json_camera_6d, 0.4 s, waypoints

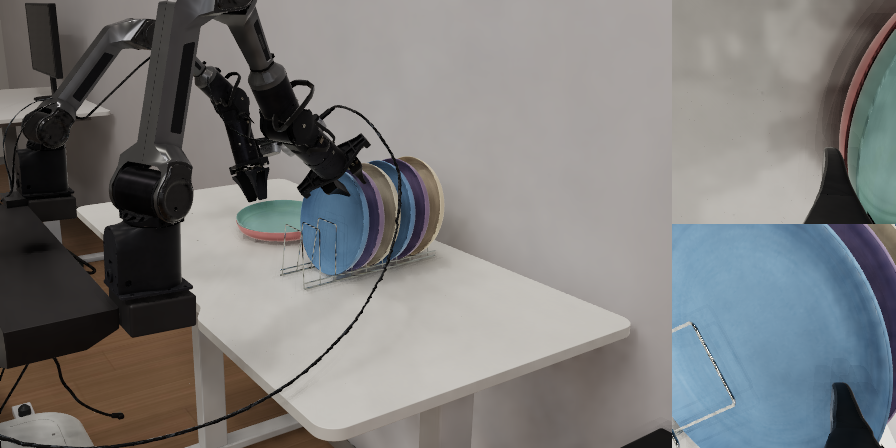R 29 -73 1320, 48 38 79, 77 -62 -17, 29. L -183 -66 1716, 25 97 7, 59 -9 -80, 40. Camera 498, 0 -96 -29
{"right": {"position": [0.029, -0.073, 1.320], "rotation": [-0.427, -0.690, 0.584, 0.768, -0.618, -0.169], "gripper": 0.029}, "left": {"position": [-0.183, -0.066, 1.716], "rotation": [0.768, -0.243, 0.593, 0.591, -0.091, -0.802], "gripper": 0.040}}

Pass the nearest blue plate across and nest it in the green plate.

{"right": {"position": [0.036, -0.072, 1.331], "rotation": [-0.436, -0.688, 0.581, 0.761, -0.626, -0.171], "gripper": 0.030}, "left": {"position": [-0.194, -0.113, 1.708], "rotation": [0.767, -0.242, 0.594, 0.592, -0.088, -0.801], "gripper": 0.040}}
